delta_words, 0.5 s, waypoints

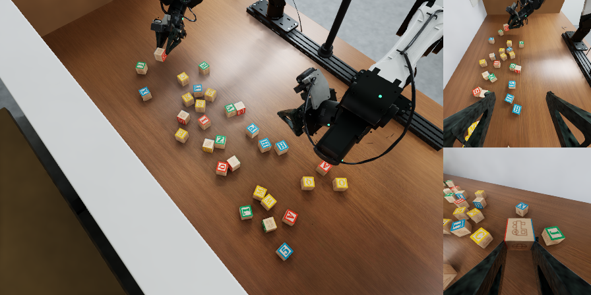R -208 714 743, -31 37 -88, -94 3 34, 30. L 173 581 413, -53 58 62, 75 -1 66, 80. Camera 794, -1 89 46, 100 1 0

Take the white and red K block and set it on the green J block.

R left 69 down 2 near 2 cw 4 tipleft 1 close 11 L right 0 open 1
